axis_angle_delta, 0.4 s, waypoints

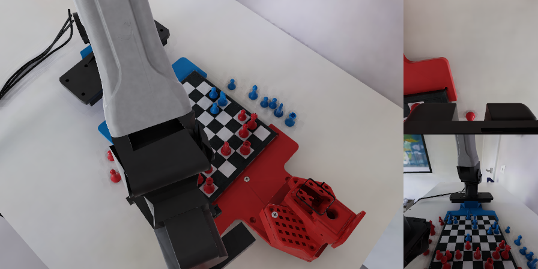R 224 -125 27, 0 0 -100, -19 -98 0, 5. Camera 377 -208 560, -30 34 -89, 75 66 0

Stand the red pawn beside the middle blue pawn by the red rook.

position: -0.1 0.0 0.3; rotation: -0.44 -0.76 -0.47 0.4; gripper: 1.8
